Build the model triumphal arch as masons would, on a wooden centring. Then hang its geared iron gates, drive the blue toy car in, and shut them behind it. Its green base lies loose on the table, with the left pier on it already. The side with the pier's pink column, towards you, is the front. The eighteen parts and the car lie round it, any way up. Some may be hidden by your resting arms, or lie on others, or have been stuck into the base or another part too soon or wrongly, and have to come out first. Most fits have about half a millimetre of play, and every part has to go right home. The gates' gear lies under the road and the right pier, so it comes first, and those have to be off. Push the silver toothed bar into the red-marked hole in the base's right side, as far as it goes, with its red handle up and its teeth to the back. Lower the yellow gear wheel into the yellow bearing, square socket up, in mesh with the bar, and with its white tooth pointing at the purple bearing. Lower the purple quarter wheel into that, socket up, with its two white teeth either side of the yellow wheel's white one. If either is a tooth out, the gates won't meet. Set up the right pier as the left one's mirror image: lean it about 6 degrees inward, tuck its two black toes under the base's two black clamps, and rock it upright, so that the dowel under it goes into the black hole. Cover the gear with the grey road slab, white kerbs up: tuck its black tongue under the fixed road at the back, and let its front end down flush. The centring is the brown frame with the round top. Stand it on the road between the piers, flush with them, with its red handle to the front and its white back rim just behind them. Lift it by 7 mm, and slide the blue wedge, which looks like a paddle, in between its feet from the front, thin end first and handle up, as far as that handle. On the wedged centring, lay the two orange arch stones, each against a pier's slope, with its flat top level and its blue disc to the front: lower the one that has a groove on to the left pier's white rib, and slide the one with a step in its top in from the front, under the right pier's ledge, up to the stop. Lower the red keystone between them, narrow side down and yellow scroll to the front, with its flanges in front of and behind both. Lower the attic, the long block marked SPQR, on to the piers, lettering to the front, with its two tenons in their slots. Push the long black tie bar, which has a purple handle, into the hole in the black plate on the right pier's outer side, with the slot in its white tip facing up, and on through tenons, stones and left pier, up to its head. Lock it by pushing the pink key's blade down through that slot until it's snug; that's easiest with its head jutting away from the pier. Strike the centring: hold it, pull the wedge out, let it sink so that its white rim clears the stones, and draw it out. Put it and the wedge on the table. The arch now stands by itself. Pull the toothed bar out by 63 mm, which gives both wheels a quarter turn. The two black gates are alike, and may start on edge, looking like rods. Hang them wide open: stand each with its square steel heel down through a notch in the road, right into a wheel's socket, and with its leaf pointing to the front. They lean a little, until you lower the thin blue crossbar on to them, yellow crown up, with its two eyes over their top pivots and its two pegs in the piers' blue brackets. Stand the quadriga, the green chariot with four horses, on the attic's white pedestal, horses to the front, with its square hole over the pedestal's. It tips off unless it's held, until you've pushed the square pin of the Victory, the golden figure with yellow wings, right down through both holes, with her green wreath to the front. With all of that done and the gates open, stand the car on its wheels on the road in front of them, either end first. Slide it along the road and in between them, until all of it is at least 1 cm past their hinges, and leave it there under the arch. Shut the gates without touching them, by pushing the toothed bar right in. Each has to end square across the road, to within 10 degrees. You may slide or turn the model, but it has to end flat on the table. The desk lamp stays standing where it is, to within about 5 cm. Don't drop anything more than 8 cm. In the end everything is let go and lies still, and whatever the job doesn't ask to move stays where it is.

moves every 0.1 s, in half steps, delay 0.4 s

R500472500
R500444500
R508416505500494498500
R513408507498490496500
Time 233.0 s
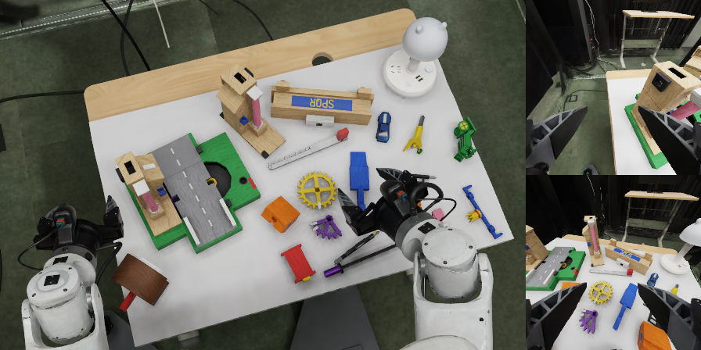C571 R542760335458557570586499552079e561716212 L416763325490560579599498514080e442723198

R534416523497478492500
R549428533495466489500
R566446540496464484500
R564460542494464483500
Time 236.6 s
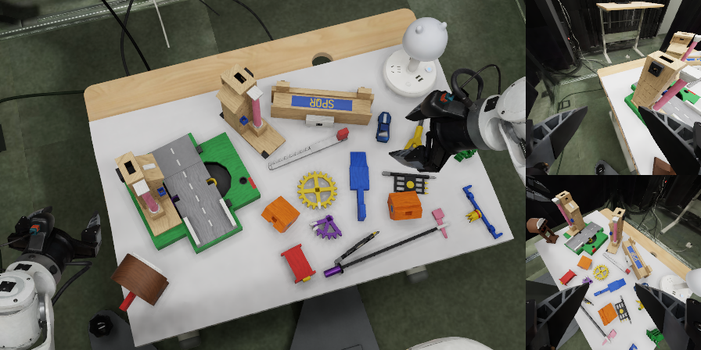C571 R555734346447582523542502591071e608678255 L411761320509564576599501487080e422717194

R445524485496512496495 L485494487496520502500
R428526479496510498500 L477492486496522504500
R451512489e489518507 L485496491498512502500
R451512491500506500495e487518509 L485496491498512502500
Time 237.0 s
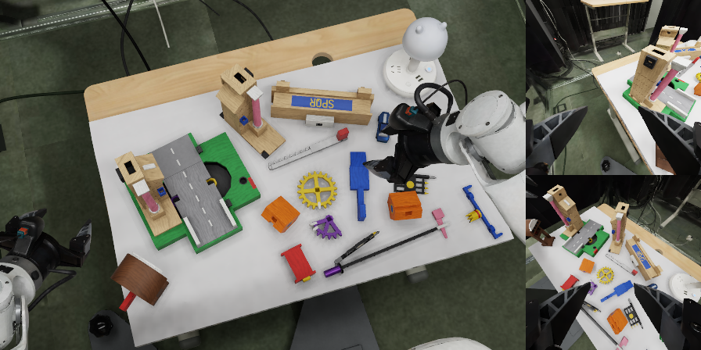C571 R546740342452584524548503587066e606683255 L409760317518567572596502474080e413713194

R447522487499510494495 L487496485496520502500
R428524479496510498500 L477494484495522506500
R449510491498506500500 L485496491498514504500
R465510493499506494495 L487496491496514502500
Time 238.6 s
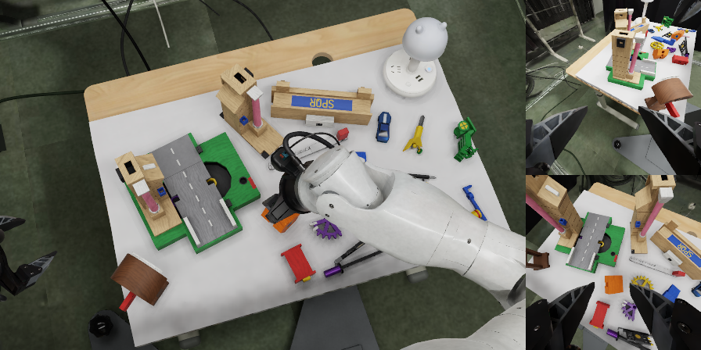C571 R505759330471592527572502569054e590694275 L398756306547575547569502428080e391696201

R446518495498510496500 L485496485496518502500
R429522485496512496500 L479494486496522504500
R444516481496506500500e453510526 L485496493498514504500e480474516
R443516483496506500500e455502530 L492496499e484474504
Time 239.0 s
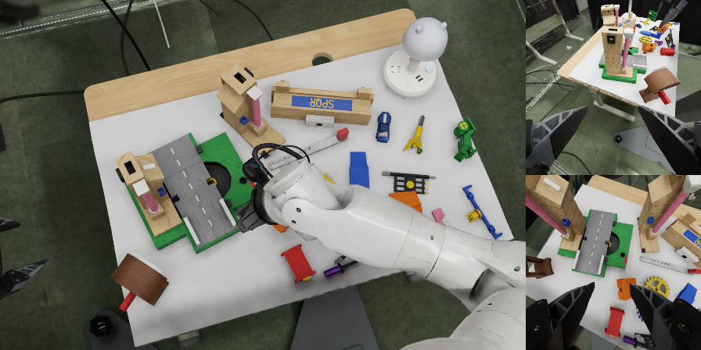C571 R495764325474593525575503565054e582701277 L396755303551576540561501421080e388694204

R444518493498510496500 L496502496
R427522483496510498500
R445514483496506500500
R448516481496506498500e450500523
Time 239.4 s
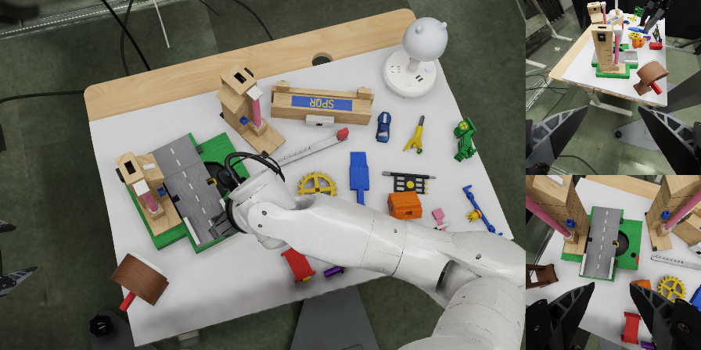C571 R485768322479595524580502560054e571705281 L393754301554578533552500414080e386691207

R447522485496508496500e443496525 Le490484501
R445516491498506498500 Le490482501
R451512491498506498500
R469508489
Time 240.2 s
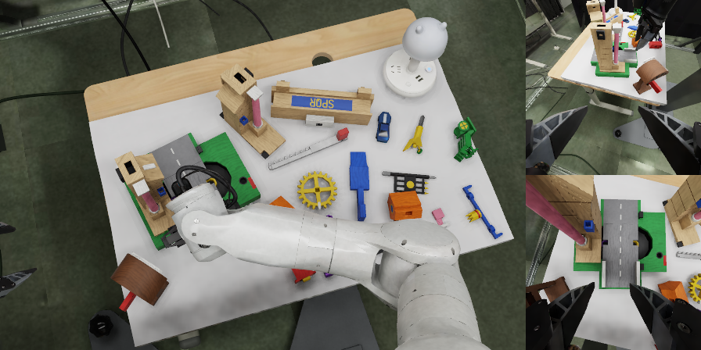C571 R466777316487597522587500550054e550708287 L393754301553578532551500414080e384687207

R490508503 Le492484503
R490510499
R492510499
R492510499
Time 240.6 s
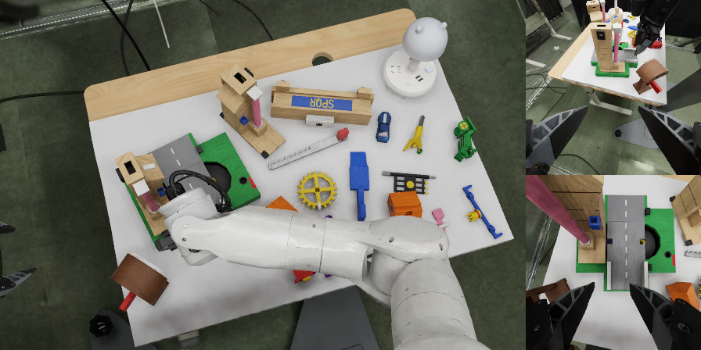C571 R464780316488597523587500549054e548708287 L393754301554578533551500414080e384687207

R492510499498502500500
R494508499
R494502497e495494508
R496500498e497494508
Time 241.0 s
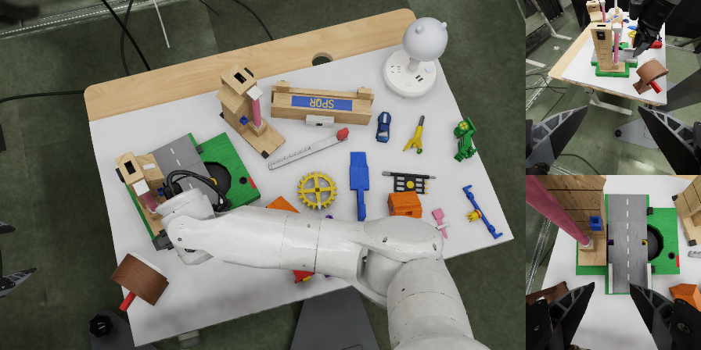C571 R463782317488597523588500548054e546708288 L393754301553578532551500414080e383685207

R498498504
hold
hold
hold
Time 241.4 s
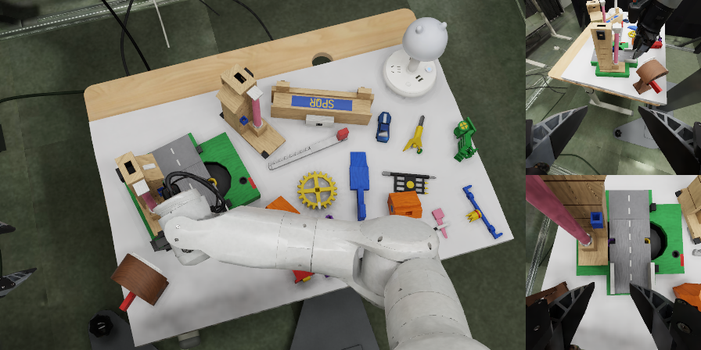C571 R462783316488597522588500548054e545708288 L393754301553578532551500414080e383685207

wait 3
R500510500500500500468
R500518502502500500468
R498522502502500498481
R496522500
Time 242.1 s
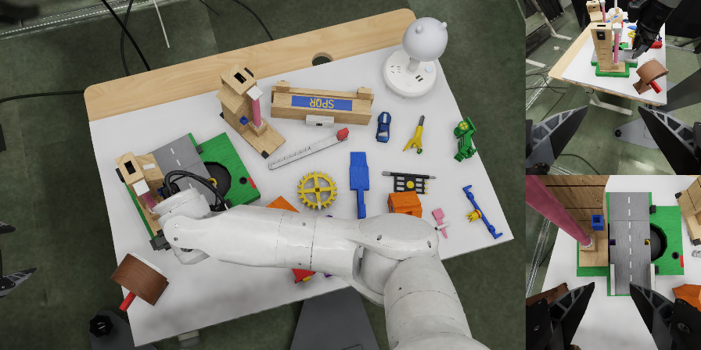C571 R462783317488597522588500548054e545707288 L393754301553578532551500414080e383685207

R494522499
R494522501
R496514498
R496510500
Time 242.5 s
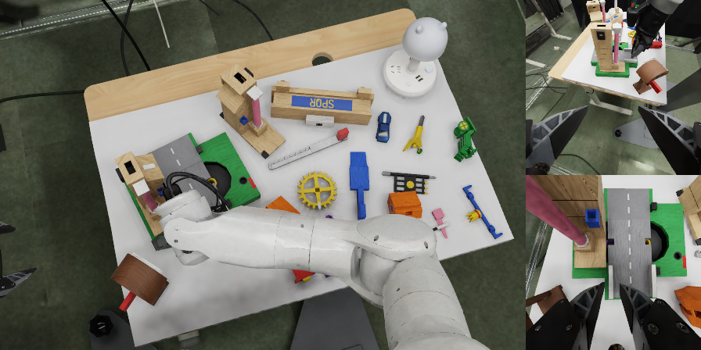C571 R462786318488597523588499547023e544708288 L393754301553578532551500414080e383685207

R496512500
R496512500
R494512499
R496508500
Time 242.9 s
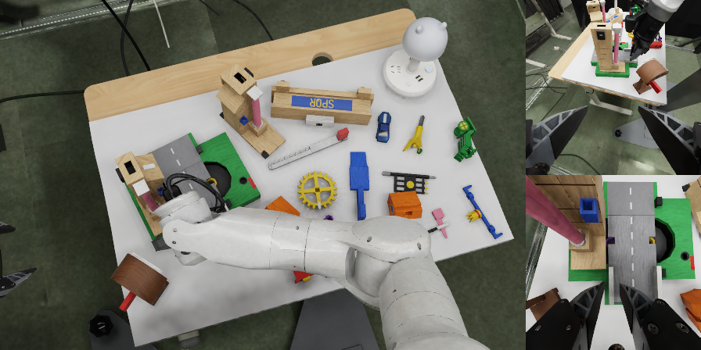C571 R462790318489597523588499547023e542708288 L393754301553578532551500414080e383685207

R496508500
R496508500
R496508500
R496504500500498502477
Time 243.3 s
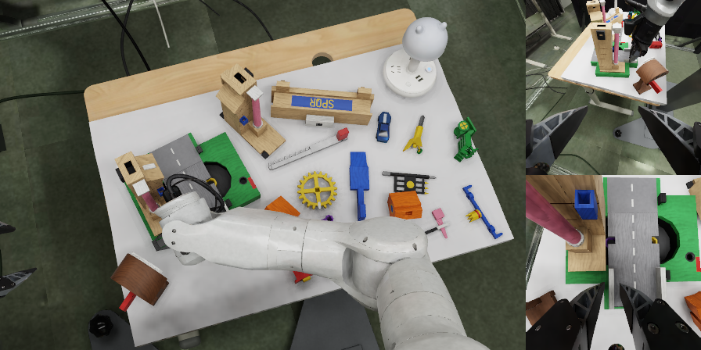C571 R461792319489597523588499547023e541708287 L393754301553578532551500414080e383685207

R496500498500498502477
R500500498502500500490
R498500498500500500493
R498500498500500500493
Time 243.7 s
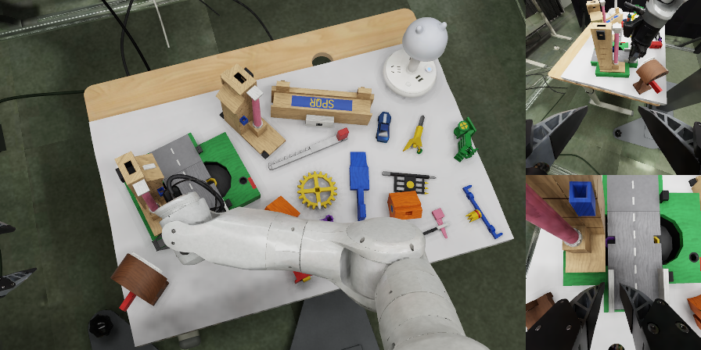C571 R461794319488597523588500548016e541708287 L393754301553578532551500414080e383685207

R498500498500500500493
hold
hold
hold
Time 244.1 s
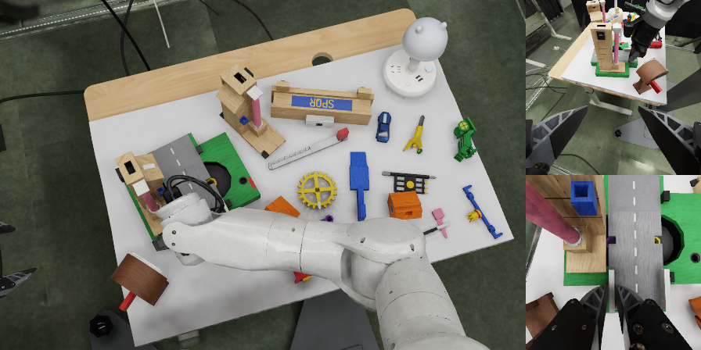C571 R461794319488597523588500548008e541708287 L393754301553578532551500414080e383685207

hold
R498496500498500498493
R500492500494500497493
R500490500492500497493
R500490502492500495493
R501492494494500495493
R503494490
R503490488498502500493
R505488488
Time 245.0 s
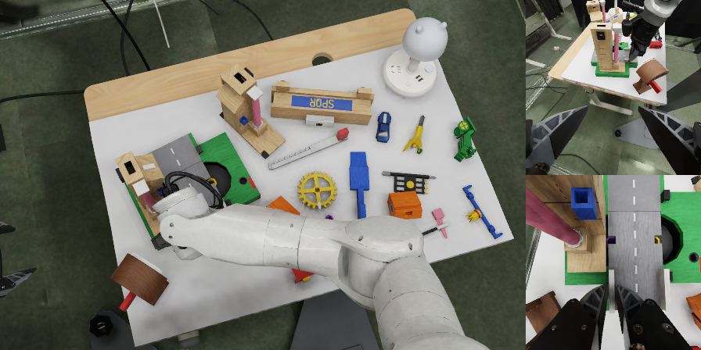C571 R461792319490598519588500548008e540708288 L393754301553578532551500414080e383685207

R509482489
R514478483
R518474478
R521470472
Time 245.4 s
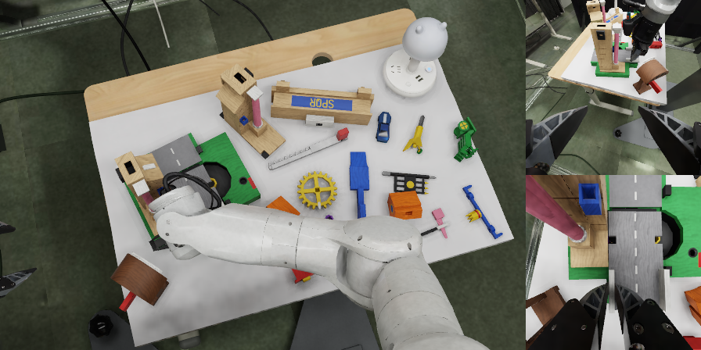C571 R461791316491598517588500547008e540708288 L393754301553578532551500414080e383685207

R523470470
R523470470
R527472470500490500493
R529472471500480500493e542478518
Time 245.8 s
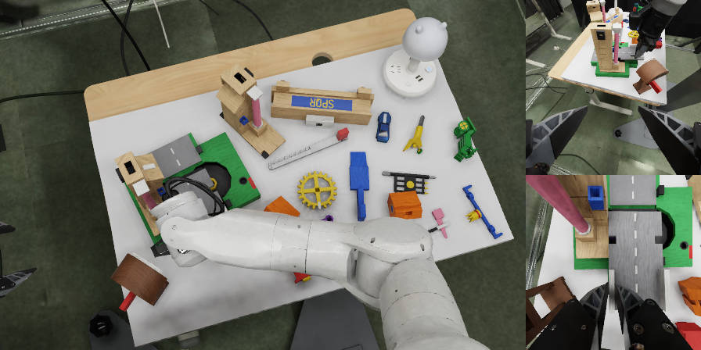C571 R464785311491598517588500547008e544708287 L393754301553578532551500414080e383685207

R532478477502470500493e546470524
R531480491504464502493
R535484493504462502493
R535488487502462500493
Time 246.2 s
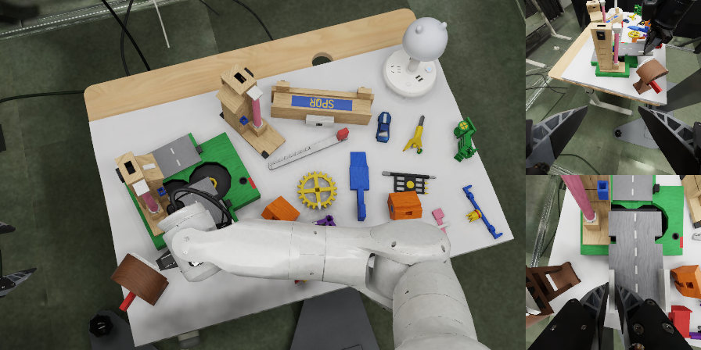C571 R467780305490598516586500551008e550708287 L393754301553578532551500414080e383685207

R535492487502462500493e540458524
R531494487502462500493e538452528
R534494497504464500493
R531496495504464502493
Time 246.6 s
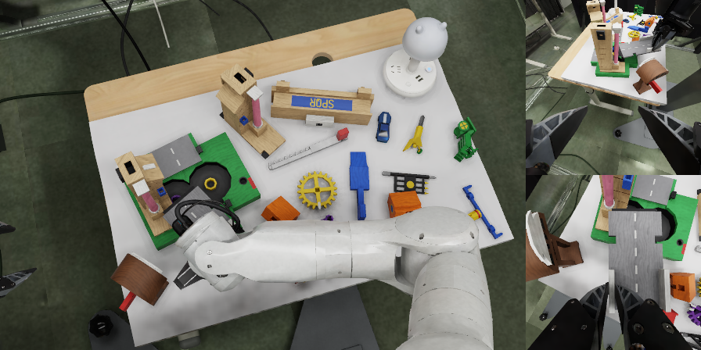C571 R472777300484598513569501572008e559703290 L393754301553578532551500414080e383685207

R535504487502462500493
R534508485502462500493e522448526
R533512489502462500493e515442532
R530508501506462501493
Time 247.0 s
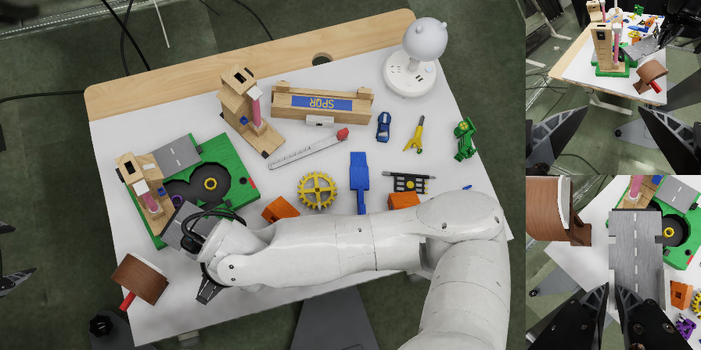C571 R477776296480598509546502589008e565696294 L393754301553578532551500414080e383685207

R528514499504464502493
R529520487502462502493e500452524
R531522491504462500493e491452527
R526522498504462500493
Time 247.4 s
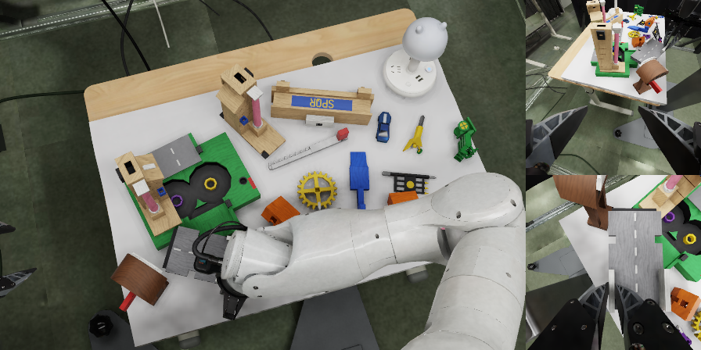C571 R483779291477597502519502598008e569688297 L393754301553578532551500414080e383685207

R520526498504466502493
R518530498504474502493
R515526495502480500493
R506514499500490500493
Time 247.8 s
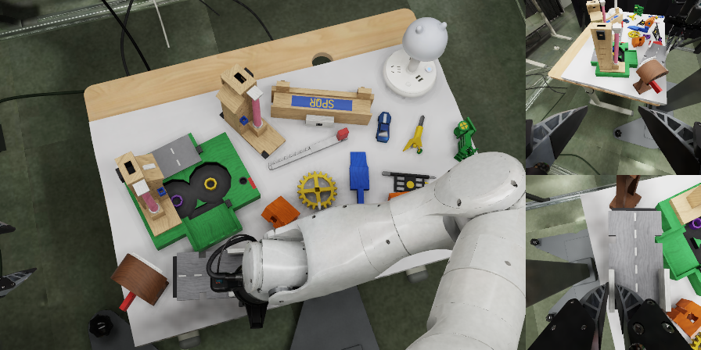C571 R490785286476597495488502599008e569680302 L393754301553578532551500414080e383685207

R500512502
R500516504
R502518500500498498493
R502516498
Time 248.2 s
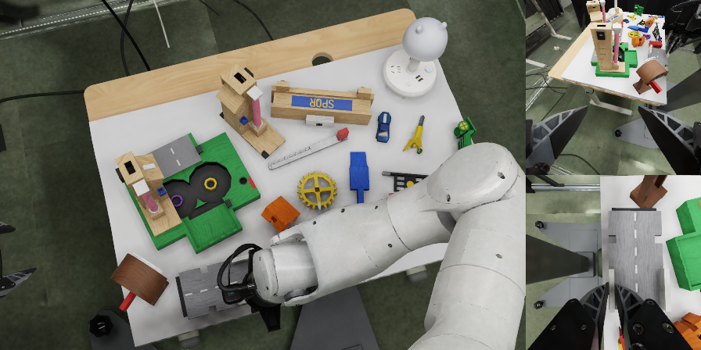C571 R493790284476597493473501596008e567678303 L393754301553578532551500414080e383685207

R500514498
R502512498
R502512500
R500512500
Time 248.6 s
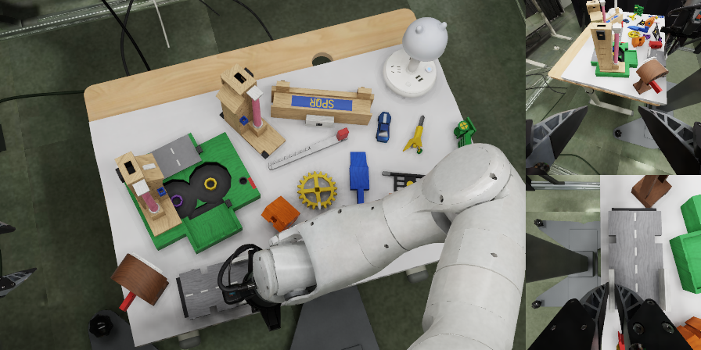C571 R493792285476597493473500596008e566679303 L393754301553578532551500414080e383685207

R500508500
hold
hold
hold
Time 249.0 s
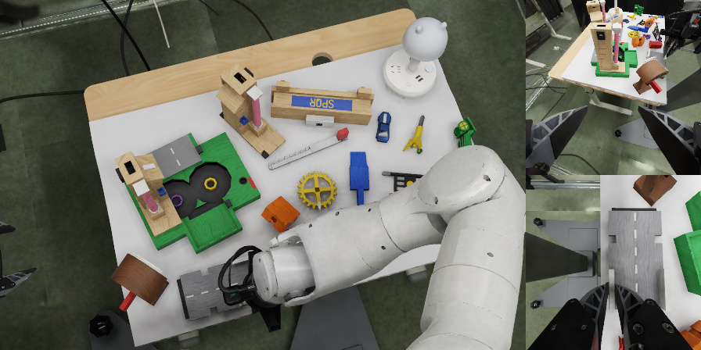C571 R493795285476597493473501596008e565680303 L393754301553578532551500414080e383685207

hold
R502506500502498500493
R502510500
R500512500
R498512502
R500508500
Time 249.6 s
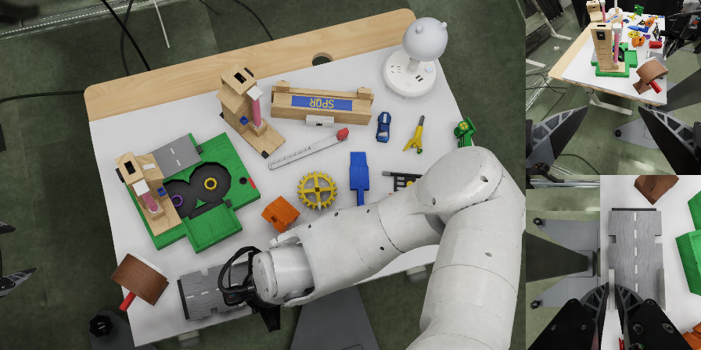C571 R493796285476597493472500596008e564681303 L393754301553578532551500414080e383685207

R500508498
R500508500
R500506500500500500514
R500502500500500500513
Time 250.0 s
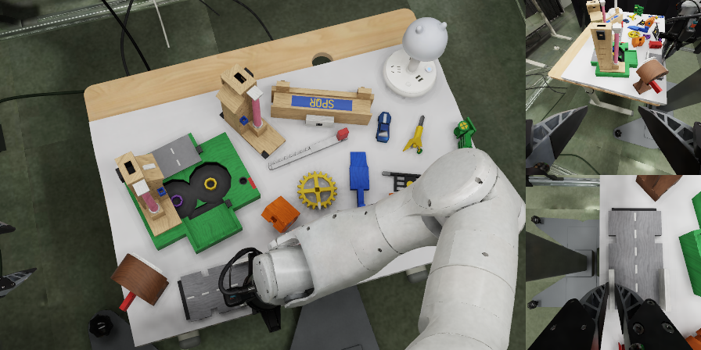C571 R493798285476597493472500596008e564682303 L393754301553578532551500414080e383685207

R500500500500500500510
hold
hold
hold
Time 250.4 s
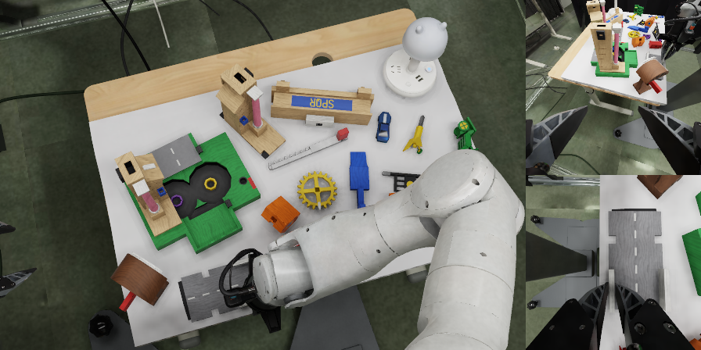C571 R493799285476597493472500596014e563682303 L393754301553578532551500414080e383685207

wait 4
R504484502
R508470503
R517448514500504500500
R526436523500508500500
R532452547502520500506
R536476566502530500506
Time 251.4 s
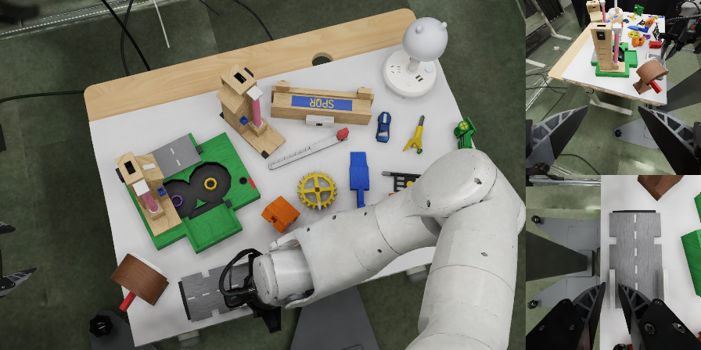C571 R493797285476597493472500596019e564681303 L393754301553578532551500414080e383685207

R531492555502524500500
R531494557500526500506
R534492564500530500506
R531494555502524500500
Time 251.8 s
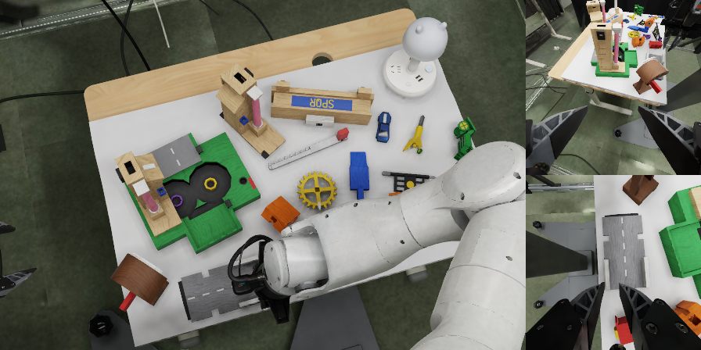C571 R498788290476597495480500598023e572675302 L393754301553578532551500414080e383685207

R531496553502526500505e530500481
R532494561500530500505e530502479
R533498549500526498500
R536498548498526498506
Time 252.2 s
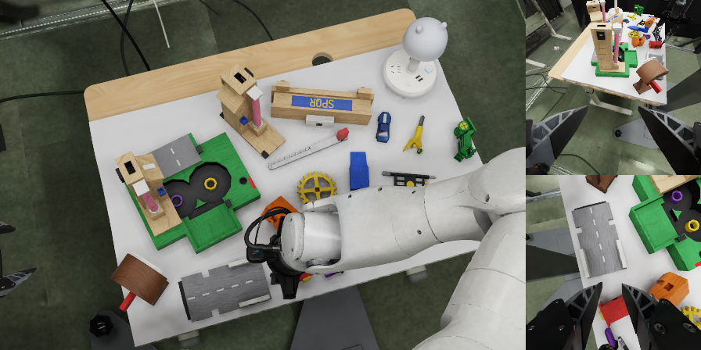C571 R504787301475597499498500600030e578673299 L393754301553578532551500414080e383685207

R537496556500528500505
R531494553502524500500
R531494551500526500506
R535494560500530500506
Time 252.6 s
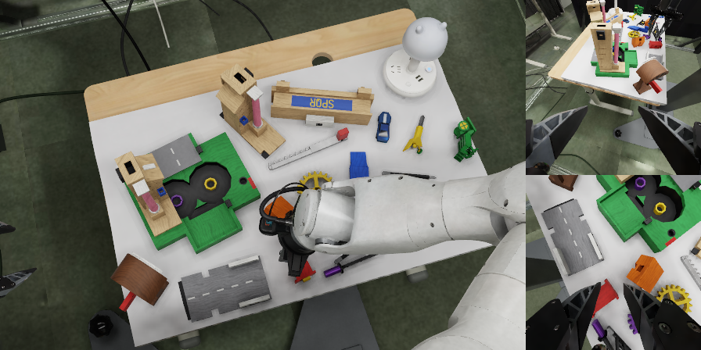C571 R509785311475597504516500599036e583672296 L393754301553578532551500414080e383685207

R533496553502524498500
R532496549500524500505
R535496556500528500505
R531496551500524500500
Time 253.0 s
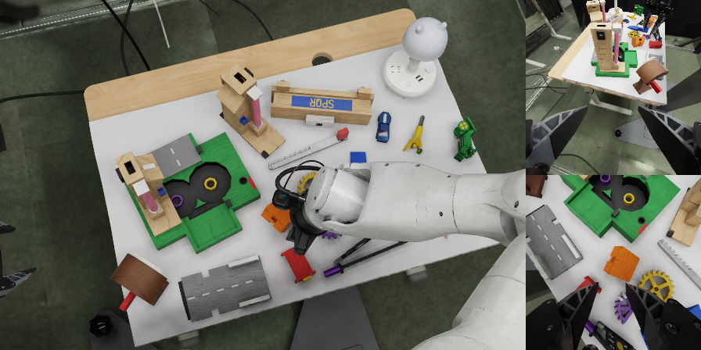C571 R515784322476597509534500594043e586671295 L393754301553578532551500414080e383685207

R532496549500524500500
R535494558500530500500
R531496551500524498500
R532496549500524498500
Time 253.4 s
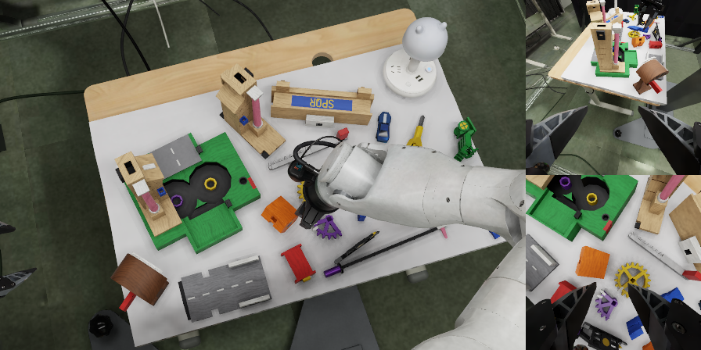C571 R521783333478597513550500587049e587671294 L393754301553578532551500414080e383685207

R531494557500528500500e496512500
R525494551502524500500
R528500543500524500500
R532500549498528500500
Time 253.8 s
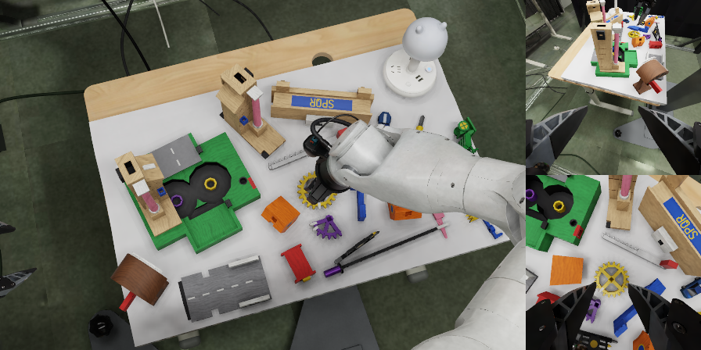C571 R527782343481597517565500576049e587671294 L393754301553578532551500414080e383685207

R527496551500524500500
R522498544500520500500
R522498542500520500500
R520496542500520500500
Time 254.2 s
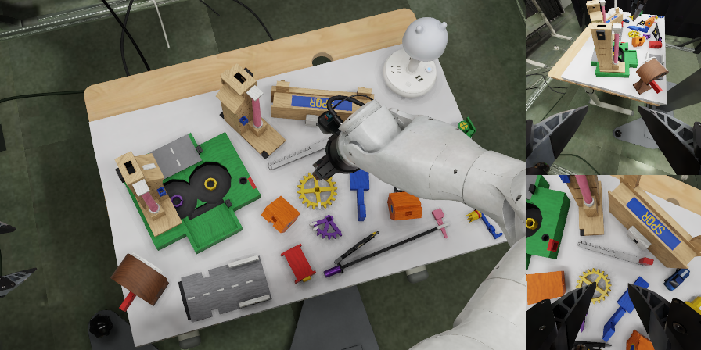C571 R533781354484597520578500563049e586673294 L393754301553578532551500414080e383685207

R513498531500516500500
R508508523500510500500
R504514516500506500500
R501516512500504502500
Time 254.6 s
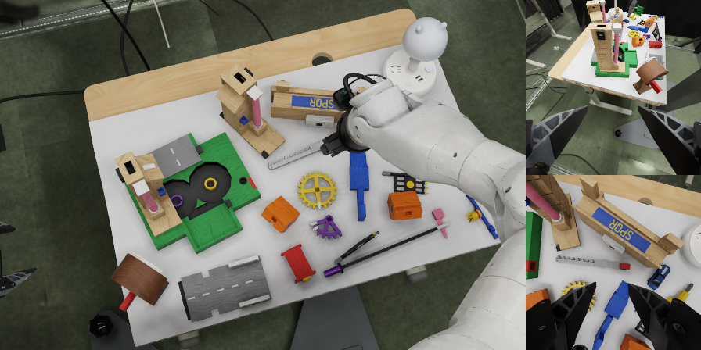C571 R539780364488597523588500548049e583674296 L393754301553578532551500414080e383685207

R497514508500504502500
R499512508
R497510508500504500500
R499508508
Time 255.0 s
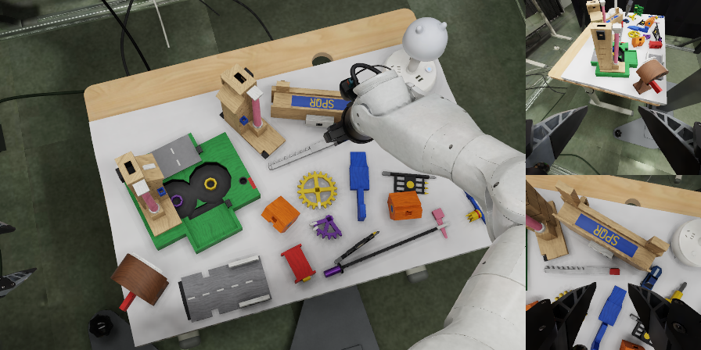C571 R541782368489597524590499544049e580676297 L393754301553578532551500414080e383685207

R499508508
R499508506500502500500
R498506502
hold
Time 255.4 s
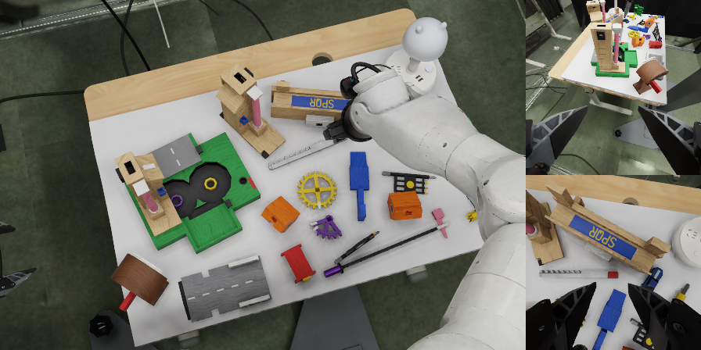C571 R541784370490597524591499541049e578677298 L393754301553578532551500414080e383685207

hold
hold
R497516506500500502485
R495530510500500502485
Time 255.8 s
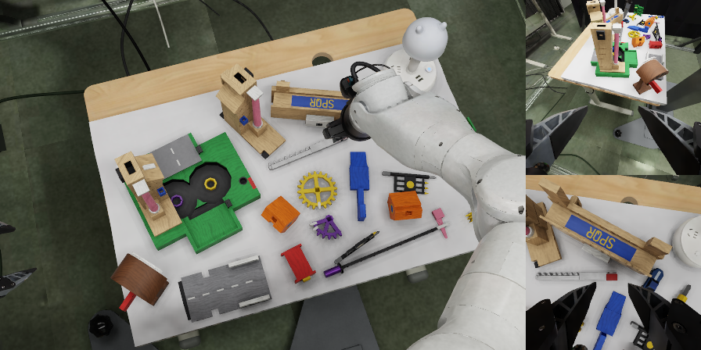C571 R541785371490597524591499541049e577678298 L393754301553578532551500414080e383685207

R496526504498500500491
R494522501
R496522504
R496522502
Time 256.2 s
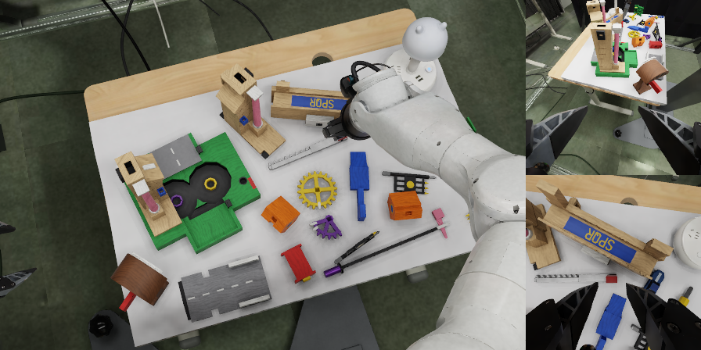C571 R541787372489596525592500540039e575679299 L393754301553578532551500414080e383685207

R494518501
R496514502
R496514502
R498514500
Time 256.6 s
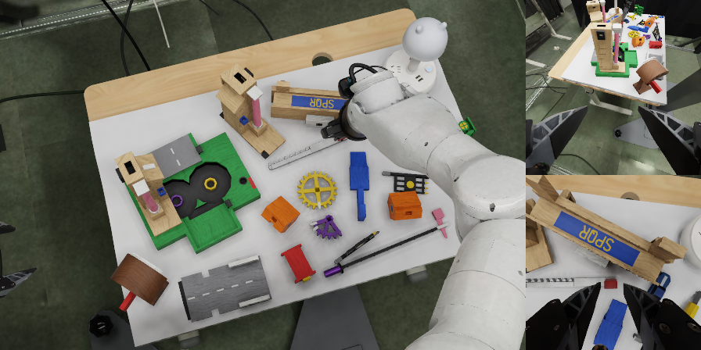C571 R541791373489597524592500540035e571682300 L393754301553578532551500414080e383685207

R498514500
R498512500
R496508500
R498504500500498500465
